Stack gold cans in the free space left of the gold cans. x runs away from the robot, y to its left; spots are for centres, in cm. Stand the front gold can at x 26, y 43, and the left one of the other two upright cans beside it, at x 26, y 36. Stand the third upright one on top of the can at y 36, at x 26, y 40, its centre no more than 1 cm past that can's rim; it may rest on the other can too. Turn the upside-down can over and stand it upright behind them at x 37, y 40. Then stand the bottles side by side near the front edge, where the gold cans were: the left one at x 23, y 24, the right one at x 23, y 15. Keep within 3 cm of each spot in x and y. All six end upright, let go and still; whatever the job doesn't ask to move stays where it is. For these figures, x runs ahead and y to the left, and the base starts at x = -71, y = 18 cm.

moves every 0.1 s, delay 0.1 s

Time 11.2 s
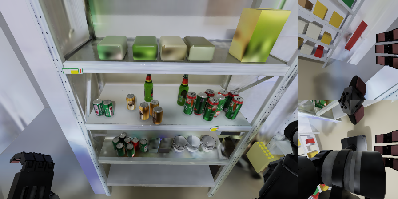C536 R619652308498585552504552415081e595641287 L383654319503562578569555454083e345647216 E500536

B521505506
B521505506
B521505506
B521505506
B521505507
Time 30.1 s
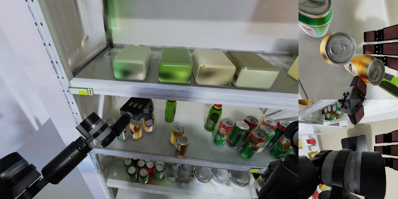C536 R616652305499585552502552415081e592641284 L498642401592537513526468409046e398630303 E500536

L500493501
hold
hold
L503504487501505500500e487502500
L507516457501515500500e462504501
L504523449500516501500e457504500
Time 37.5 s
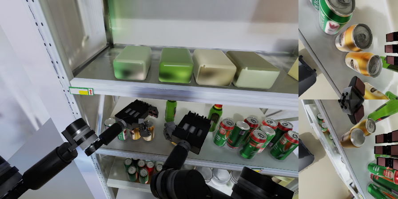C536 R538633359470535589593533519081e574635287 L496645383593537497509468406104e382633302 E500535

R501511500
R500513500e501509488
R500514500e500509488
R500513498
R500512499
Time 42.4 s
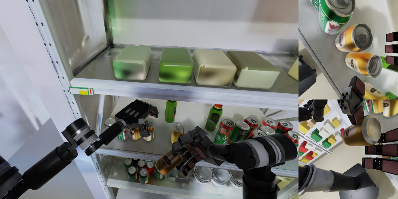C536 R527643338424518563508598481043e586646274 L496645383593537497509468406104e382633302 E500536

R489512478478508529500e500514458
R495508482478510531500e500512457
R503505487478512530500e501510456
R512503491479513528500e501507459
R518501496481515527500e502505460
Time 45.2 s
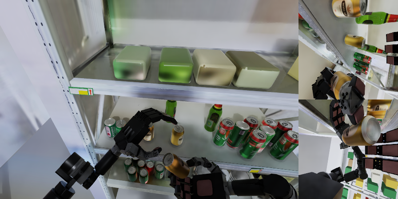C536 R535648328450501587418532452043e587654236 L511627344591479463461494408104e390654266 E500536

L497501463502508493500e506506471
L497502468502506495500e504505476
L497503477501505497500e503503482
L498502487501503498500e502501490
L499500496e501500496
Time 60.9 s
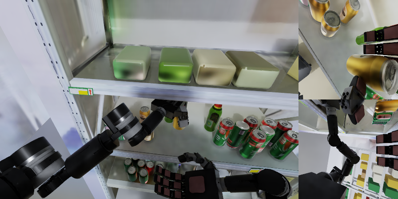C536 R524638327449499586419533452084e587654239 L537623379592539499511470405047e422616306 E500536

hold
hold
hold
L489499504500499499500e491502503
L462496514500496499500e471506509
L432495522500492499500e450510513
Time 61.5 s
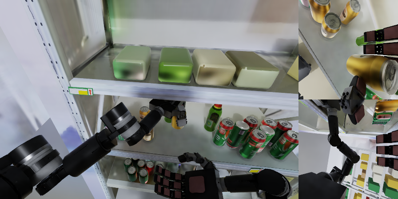C536 R525638327449499586419533452084e587654239 L533622381592539500513470405047e417616308 E500536

L414496521500491499500e435512512
L411499513500491501500e432511507
L425501505500493502500e442508501
L452502501501496501500e462504499
L482502500e485501499
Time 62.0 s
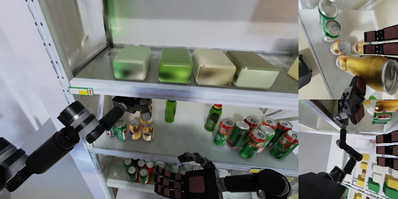C536 R524638327448499586419533451084e587654239 L492621387591539513526470408047e389621312 E500536

L496501500
hold
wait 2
L505500500
L510500500
L511500500499500500500
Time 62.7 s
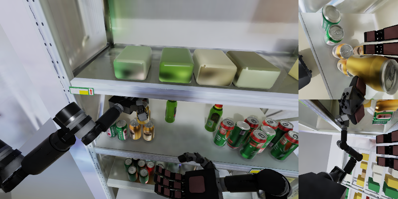C536 R524638327449499586419533452084e587654239 L491621387591539514527471408047e386622312 E500536

L507500500
L503503499
L501507499
L500507500
L500506500
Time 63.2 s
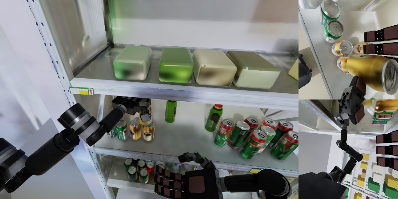C536 R524638327449499586419533452084e587654239 L493623387591539514527470409047e388622311 E500536

L500504500
L500504500
L500505500
L500503500
L500501500500500500528
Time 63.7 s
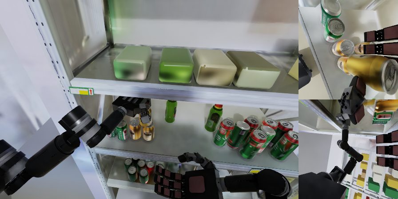C536 R524638327449499586419533452084e587654239 L493626387591539514527470409047e388623310 E500536

L500500501500500500528
L500500501500500501507
hold
hold
hold
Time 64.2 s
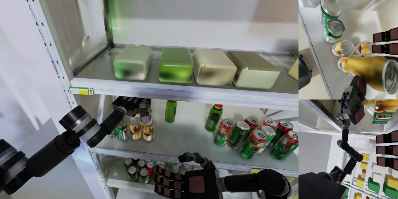C536 R524638327449499586419533452084e587654239 L493626387591540514527470409073e388623311 E500536

hold
L500499498500500500531
L500498497500500500531
L500498497500500500509
L500499497
L500499497
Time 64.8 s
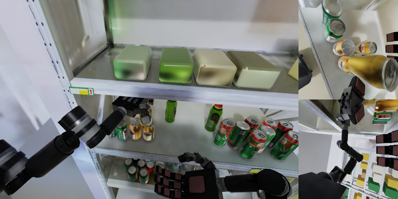C536 R524638327449499586419533452084e587654239 L493625386591540514527470409105e388623311 E500536

hold
L502495497
L503492495
L503494497
L501498499
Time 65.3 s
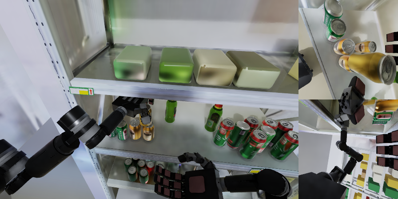C536 R524638327449499586419533452084e587654239 L494623384591540514527470409105e389623311 E500536

hold
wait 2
L491503500501498501500e496502499
L469509497502494504500e483505496
L447515492503490508500e471508494
L436516487503489509500e465509491
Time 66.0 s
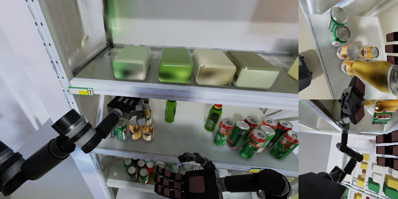C536 R525638327449499586419533452084e587654239 L484625383587544521535474410105e384624310 E500536

L442514486503490507500e467508490
L462509490502493504500e478505493
L486503496e491502497
L498501499
hold
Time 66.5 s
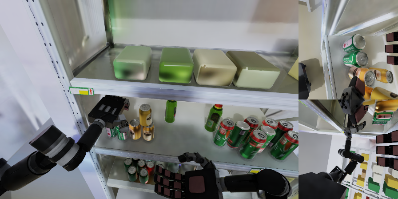C536 R524638327449499586419533452084e587654239 L464630378580550533548480415105e373627307 E500536

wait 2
R500499500e499500499
R499498500502499500500e499500500
R498496500503498500500e499500501
R498495500504498501500e498499502
R498493500506497501500e498499502
R498492500507496501500e498499505
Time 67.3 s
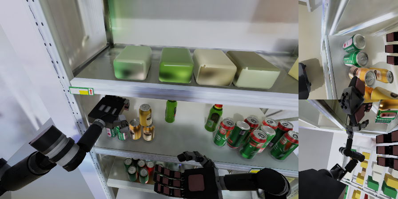C536 R524636327446494584420535451084e587654240 L464631378580550533548480415105e373627306 E500536

R497490501508495501500e497499506
R497490500509494502500e496498507
R497489500511494502500e496498506
R497488500511494501500e496498507
R498487499512493501500e496498509
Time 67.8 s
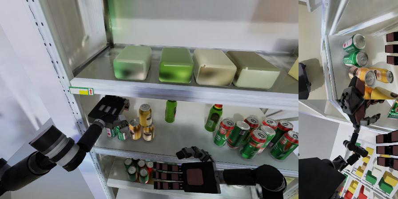C536 R522630326437478574425543449084e585653243 L464631378580550533548480415105e373627306 E500536

R498487500514493502500e495498508
R499488500515494502500e495497507
R499488500516494502500e495497508
R500488500517493502500e495497509
R501489500518494501500e494496510
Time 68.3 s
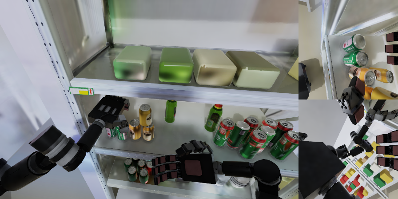C536 R521624325429456554431556455084e583652247 L464631378580550533548480415105e373627306 E500536

R501490501518495501500e494496509
R501492501519494501500e494496510
R501493503520495501500e494495511
R501493504520496501500e494495510
R502495505521497500500e494495510
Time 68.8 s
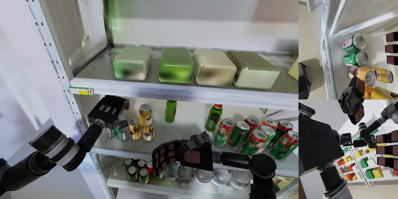C536 R522620326424440525435570472084e580650253 L464631378580550533548480415105e373627306 E500536

R502496507521498500500e494495510
R502497508521498500500e494494510
R502499510521499500500e494494511
R502499512521500500500e494494510
R502500513521500499500e494494511
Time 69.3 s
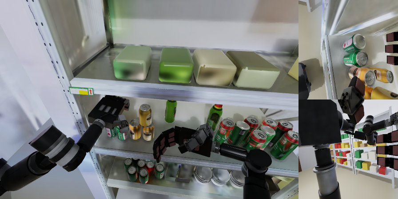C536 R523619330423436495436577502084e576647259 L464631378580550533548480415105e373627306 E500536

R501500515521501499500e494493511
R501500517521502499500e493494509
R501501519520503499500e494494509
R500501520519504498500e494494509
R500501521519504498500e494493509
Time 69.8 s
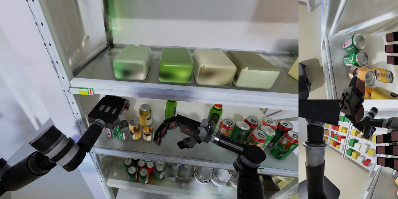C536 R524620340420447473440571537084e573644264 L464631378580550533548480415105e373627306 E500536

R501501522518505498500e494493509
R501500523517505498500e494494508
R501499524516505498500e495494508
R501500524516506498500e495494507
R501500523515507497500e495494506
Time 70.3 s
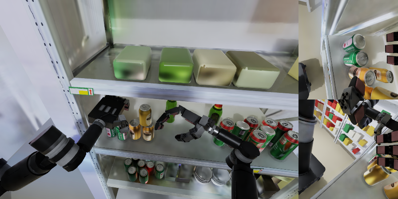C536 R524622353414463465449556565084e570640269 L464631378580550533548480415105e373627306 E500536

R501499523513507497500e495494506
R501498523513506498500e496494507
R502498522512506498500e496494507
R502498520510506498500e496495506
R502498519509506498500e497495505
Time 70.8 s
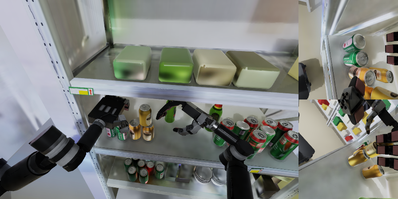C536 R526622366408477469462539584084e568637272 L464631378580550533548480415105e373627306 E500536

R502498518509505498500e497495505
R502498516508505498500e497496505
R502498514506505498500e497496503
R501499512505504498500e498497503
R501499510504503499500e499497503
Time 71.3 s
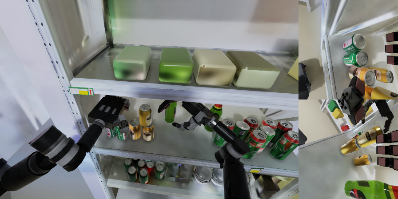C536 R527621375404486476473527592084e566635274 L464631378580550533548480415105e373627306 E500536

R501499507503502499500e499498503
R501499505503502499500e499498502
R501499503e499499501
Re500499501
hold
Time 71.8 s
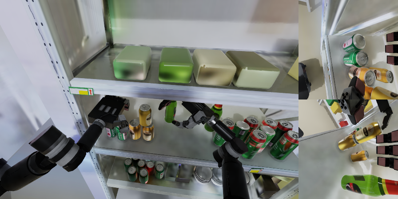C536 R527621378403488479477523595084e566634275 L464631378580550533548480415105e373627306 E500536

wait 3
R496502504501500496500e501499503
R489511514505500486500e503496511
R485520526511500473500e506492519
R487524537516500463500e508488526
R496524545520500457500e509485530
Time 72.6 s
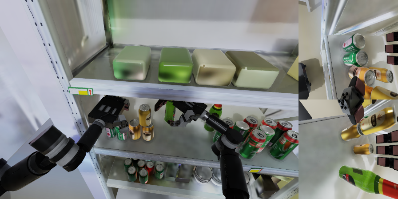C536 R523628387405522480483517597084e568632281 L464631378580550533548480415105e373627306 E500536

R508518549523500455500e510483530
R519510550524500456500e510482528
R524501547521500459500e510482526
R522494537516499468500e508485521
R515493523510499481500e505490512
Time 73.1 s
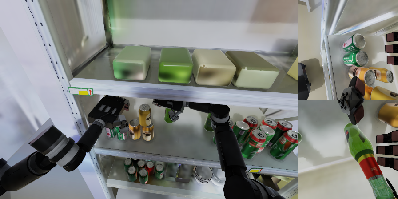C536 R531635413454589505485487598084e573623295 L464631378580550533548480415105e373627306 E500536

R506497508504500494500e501497504
hold
hold
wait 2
R498500499500500500505
R496499498499500500505
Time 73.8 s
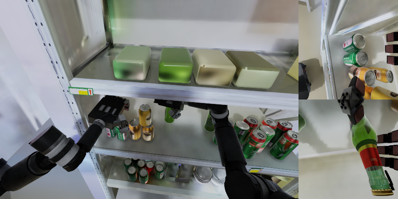C536 R533634417464593511483483597086e574621298 L464631378580550533548480415105e373627306 E500536

R500503502
R506506506e513503505
R507506507e515504505
R508506507
R506505506
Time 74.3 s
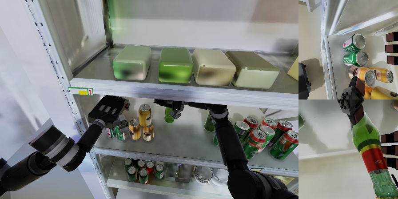C536 R535636419464593510483483597089e577622300 L464631378580550533548480415105e373627306 E500536

R504503504
R502502504500500500489
R500503506501500500489
R500502506
R500502505e509498506
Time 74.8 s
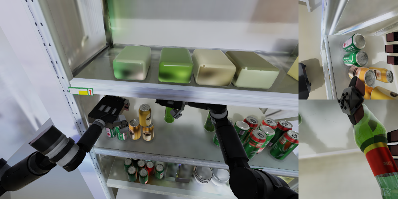C536 R536638422464593510483483597078e579621301 L464631378580550533548480415105e373627306 E500536

R500501504e509499505
R502501502500500499467
R500500500500500500467
R500500500500500500495
hold
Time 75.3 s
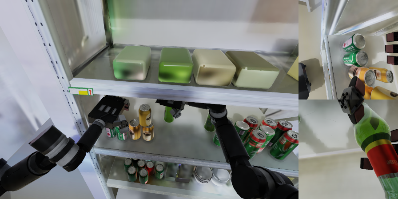C536 R536638423464593510483483597044e581620302 L464631378580550533548480415105e373627306 E500536

hold
hold
hold
R500488500
R500477500
R500484501
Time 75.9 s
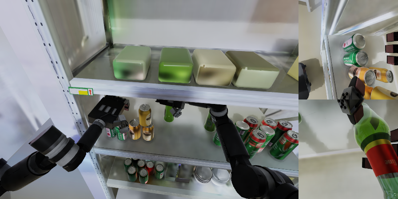C536 R536635423464593510483484597045e581620303 L464631378580550533548480415105e373627306 E500536

R500496501
hold
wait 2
R503500499500501501500e501503498
R510501494500504503500e503512492
R516503486500507505500e506523483
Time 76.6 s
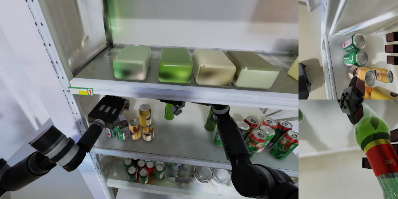C536 R537633422463592511485483597045e582621302 L464631378580550533548480415105e373627306 E500536

R518503477500508507500e508531475
R515501468500508509500e509535469
R509499461501506509500e510535465
R501497456502504509500e510532463
R495495456501502509500e509527465
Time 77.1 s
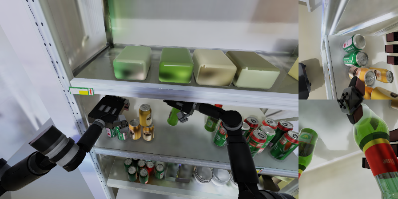C536 R544632406450585517502481598045e586636288 L464631378580550533548480415105e373627306 E500536

R493495463501500506500e507519473
R495497477501500503500e504511483
R498500491e501504493
hold
hold
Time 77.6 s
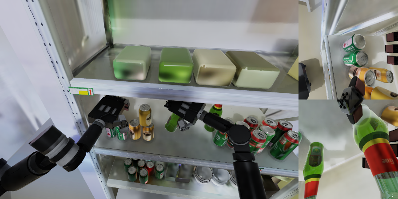C536 R541630392443580519504480598045e589645277 L464631378580550533548480415105e373627306 E500536

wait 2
R488501485500497495500e501501498
R465505452499491484500e502505494
R458511430499490478500e503507492
R473510445501494483500e504506492
R490505478501498492500e502503497
